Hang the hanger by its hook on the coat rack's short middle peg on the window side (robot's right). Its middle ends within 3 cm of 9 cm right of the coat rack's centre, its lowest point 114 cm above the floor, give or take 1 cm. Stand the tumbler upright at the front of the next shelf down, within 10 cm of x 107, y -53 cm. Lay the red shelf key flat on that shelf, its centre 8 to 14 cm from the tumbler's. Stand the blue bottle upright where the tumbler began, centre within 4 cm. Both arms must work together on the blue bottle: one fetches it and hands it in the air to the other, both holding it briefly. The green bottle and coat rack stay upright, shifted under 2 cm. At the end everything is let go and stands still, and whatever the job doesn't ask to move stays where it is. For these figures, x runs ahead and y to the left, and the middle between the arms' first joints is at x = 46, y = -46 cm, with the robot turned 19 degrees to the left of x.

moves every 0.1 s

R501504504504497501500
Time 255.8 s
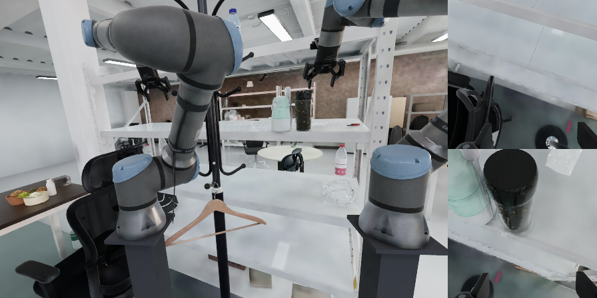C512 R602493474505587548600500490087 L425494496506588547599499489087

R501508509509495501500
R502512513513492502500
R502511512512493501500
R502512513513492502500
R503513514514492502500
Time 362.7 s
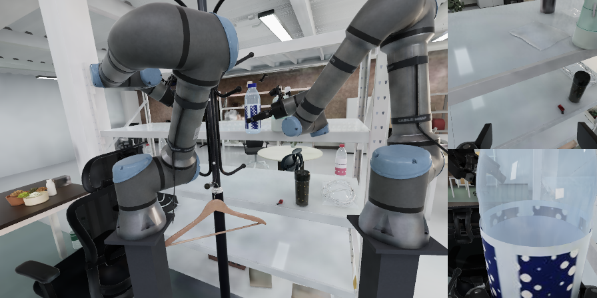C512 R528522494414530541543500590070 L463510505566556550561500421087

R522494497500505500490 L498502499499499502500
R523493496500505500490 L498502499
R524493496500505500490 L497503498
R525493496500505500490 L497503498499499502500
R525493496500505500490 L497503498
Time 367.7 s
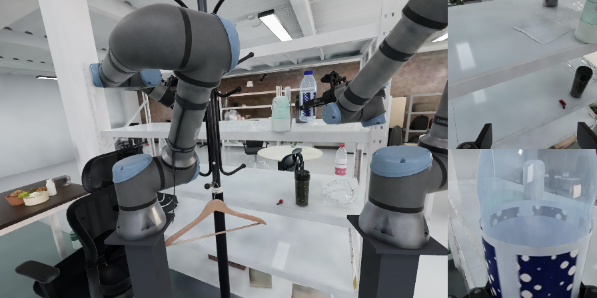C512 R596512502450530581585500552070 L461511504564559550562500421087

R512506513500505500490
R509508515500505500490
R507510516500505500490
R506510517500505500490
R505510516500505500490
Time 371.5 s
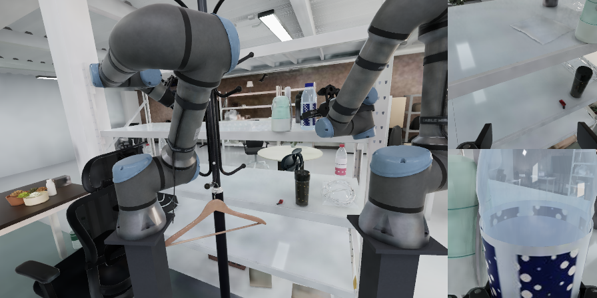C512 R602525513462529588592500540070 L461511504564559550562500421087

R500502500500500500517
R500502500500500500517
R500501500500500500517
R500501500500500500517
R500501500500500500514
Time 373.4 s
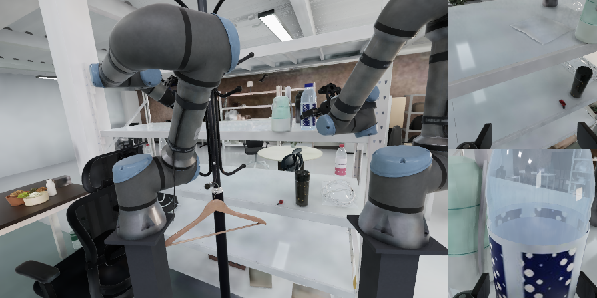C512 R603523510463533587592500540087 L461511504564558550562500421087

R513479459486501499500
R508485464487501501500
R505490469487502502500
R503493477490501502500
R498498479489502504500
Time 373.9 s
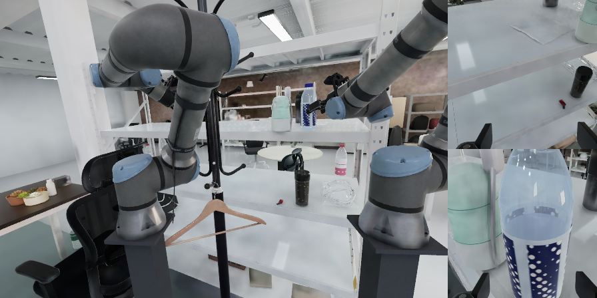C512 R606519500464545582592506538087 L461511504564558550562500421087

R494500481489503507500
R491503482488503509500
R489506483487504510500
R487508483486504511500
R485509483485505512500
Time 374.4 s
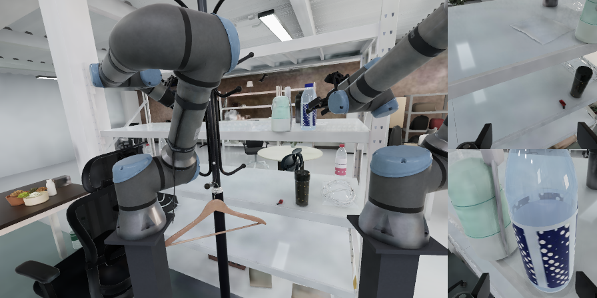C512 R603520495462551577593518533087 L461511504564558550562500421087

R487508487488504510500
R487508487488504510500
R486509488488504510500
R485510487488504511500
R487509488489504509500
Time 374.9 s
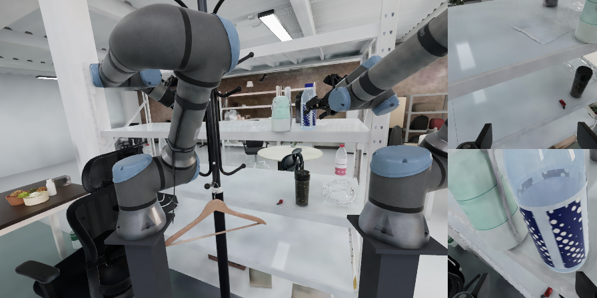C512 R599522491460556572591531527087 L461511504564559550562500421087

R487510488489503509500
R486512488488503509500
R486514488488503509500
R485514488488504509500
R485515488488504508461
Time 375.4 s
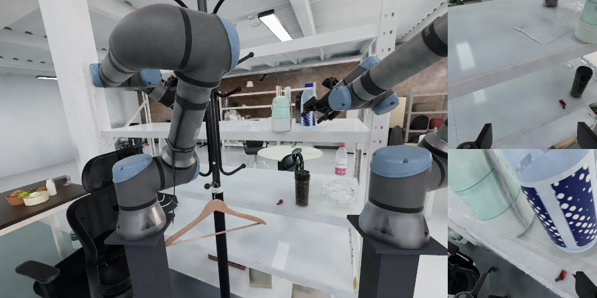C512 R595526488457561566588543519087 L461511504564558550562500421087

R485516489488503508461
R485516489488503508461
R485517489488503508490
R487515491489503506476
R487516491489502506490
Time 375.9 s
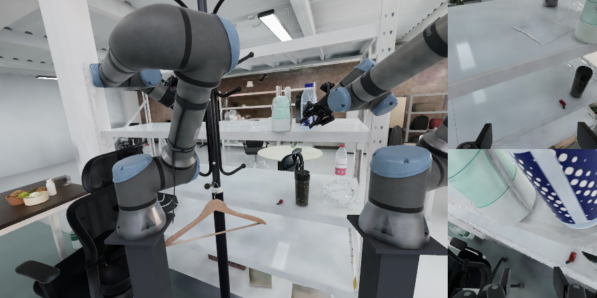C512 R590531484453565560585552509048 L461511504564558550562500421087

R487517491489502505500
R486518491489502505500
R486519491489502505500
R486519491489502505500
R486519491489502505500
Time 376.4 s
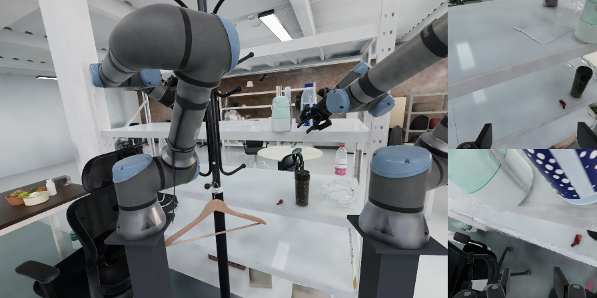C512 R587535482451568554582557502048 L461511504564558550562500421087

R486519492489502505500
R486520492489502505500
R486520492489502505500
R485521492489502505500
R487518493490502504500
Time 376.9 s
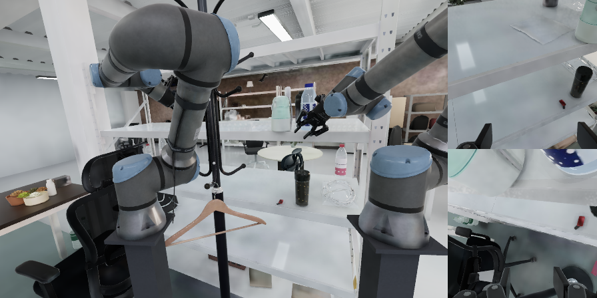C512 R582541479448572547579561493048 L461511504564559550562500421087

R487518493491502504500
R487518493491502503500
R487519493491501503500
R487520493490501503500
R486520493490501504500
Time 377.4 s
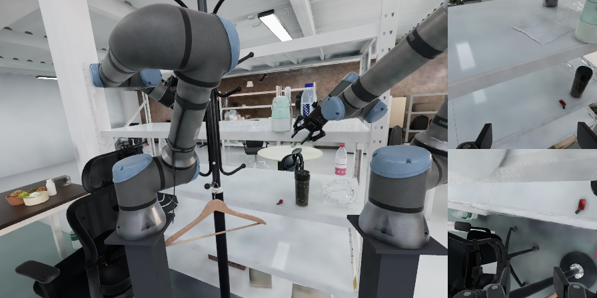C512 R579546477447574541577563486048 L461511504564559550562500421087

R486520493490501504500
R489516494492501503500
R489516494492501503500
R489517494492501503500
R488518494492501503500
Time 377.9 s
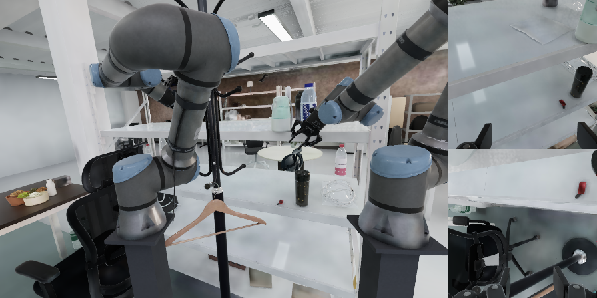C512 R575552475444576534574564479048 L461511504564559550562500421087

R487519494491501503500
R487520494491501503500
R486520493490501503500
R489516494492501503500
R489516494492501503500
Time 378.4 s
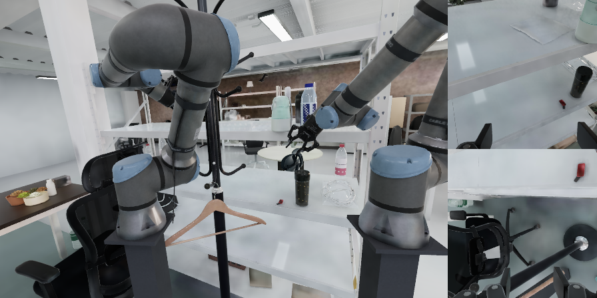C512 R571557474442577528572564473048 L461511504564559550562500421087

R489516494492501503500
R488518494491502503500
R487519494491502503500
R486520493490502503500
R486520493490502503500
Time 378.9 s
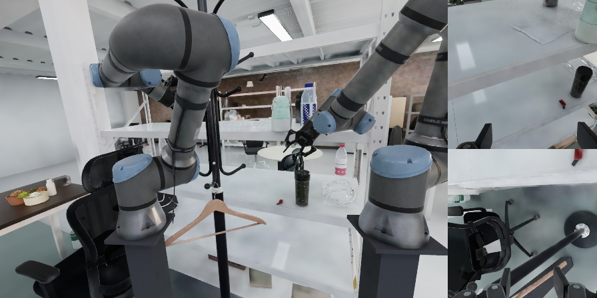C512 R567563472440577522569563465048 L461511504564559550562500421087

R489516494492501503500
R489516494492501503500
R489516494492501503500
R488517494491502503500
R487519493491502503500
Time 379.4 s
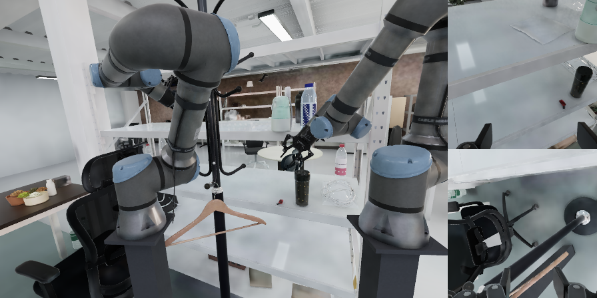C512 R564568470438577516566562458048 L461511504564559550562500421087

R487519493490502503500
R486519493490502503500
R486519493490502503500
R486519493490502503500
R486519493490503503500
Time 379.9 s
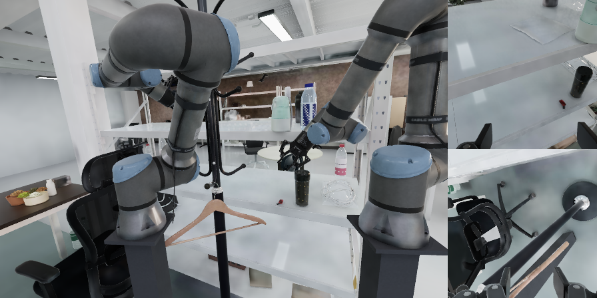C512 R560574468436576509564559451048 L461511504564559550562500421087

R486519493490503503500
R486519492490503503500
R487518493490503502500
R487518492490503502500
R486518492490503502500
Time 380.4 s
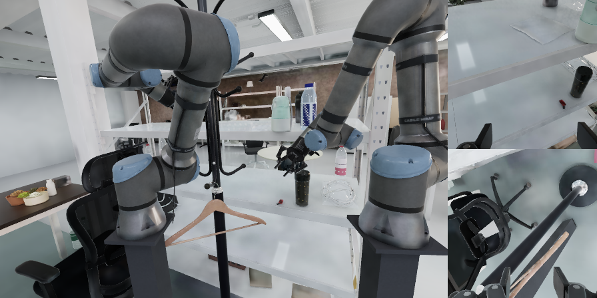C512 R556579466434575503560555443048 L461511504564559550562500421087

R486518492490503502500
R485518492490503502500
R485518492490504502500
R487516493491503502500
R487516493490504502500
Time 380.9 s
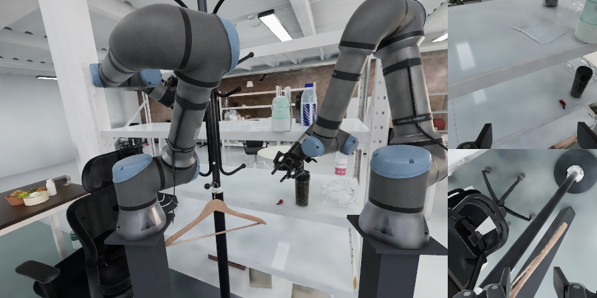C512 R552585463433574498557550435048 L461511504564559550562500421087

R487517493490504502500
R486517493490504502500
R486518492490504502500
R486518492489504502500
R488515493491504502500
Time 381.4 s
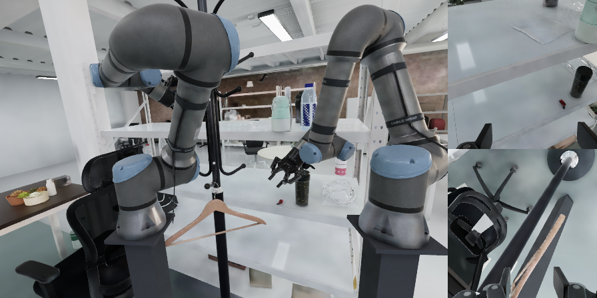C512 R548590461431572493553544428048 L461511504564559550562500421087

R488515493491504501500
R487515493491504501500
R486516492490505501500
R486517491489505501500
R485518491489505501500
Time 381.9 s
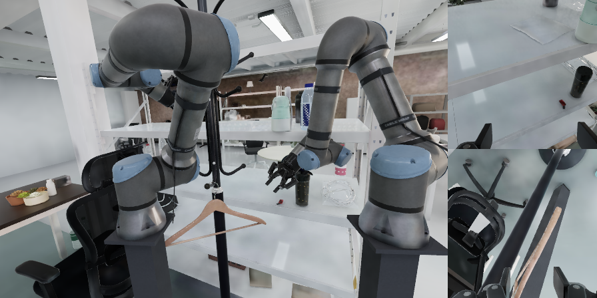C512 R544594459430571490550538422048 L461511504564559550562500421087

R488514493491504501500
R488514493491504501500
R488515493491504501500
R487516492490505501500
R486517491489505501500
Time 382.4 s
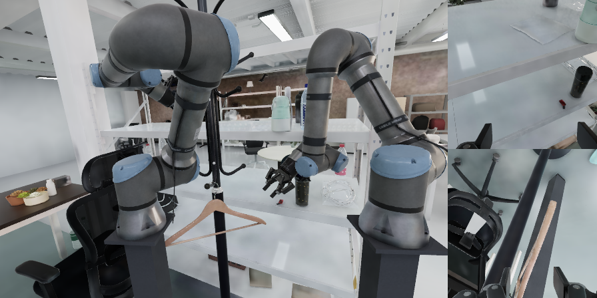C512 R540599456429568485545529416048 L461511504564559550562500421087

R485517491489506501500
R489513493491504501500
R488514493491505501500
R489514493491504501500
R488514492491505501500
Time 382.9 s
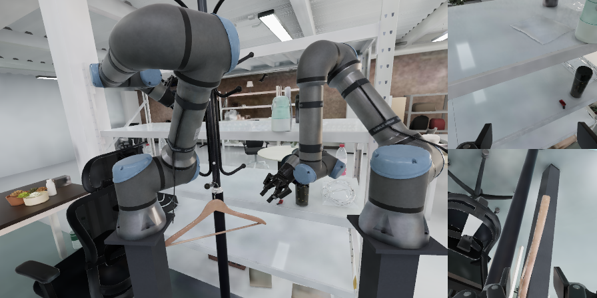C512 R536604454427566482540520411048 L461511504564559550562500421087

R488514492491504501500
R488514492491504500500
R489513493492504500500
R491511494493503500500
R492510495494503500500
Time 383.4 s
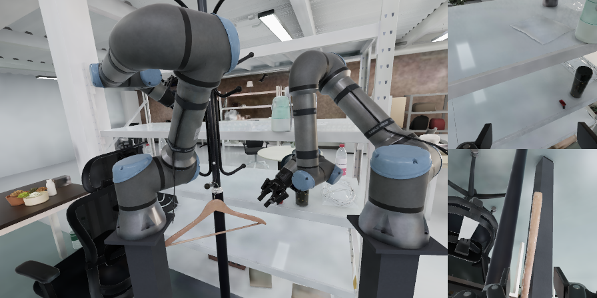C512 R533608452426564480536513408048 L461511504564559550562500421087

R493509495494503501500
R493508496495503501500
R493508496495503501500
R494507496496502500500
R494507497496502500500
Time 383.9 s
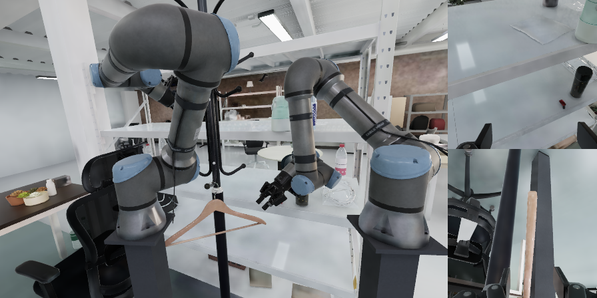C512 R531610450425563478534508406048 L461511504564559550562500421087

R495506497496502500500
R495505497496502500500
R496505497497502500500
R496504498497501501500
R497504498
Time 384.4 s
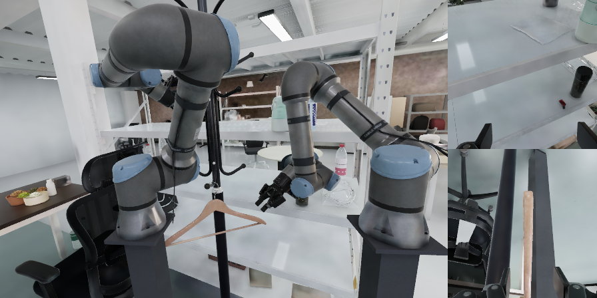C512 R530612450425562478532504405048 L461511504564559550562500421087

R497504498498501501500
R497504498
R497503498498501500500
R497503498
R497503499498501500500
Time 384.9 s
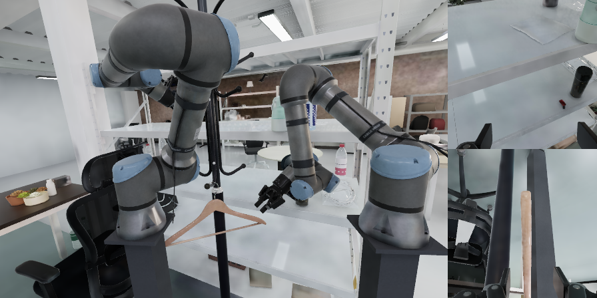C512 R529613449424561477531503405048 L461511504564559550562500421087

R497503499
R497503499498501500500
R497503498
R497503498498501500500
R498503498
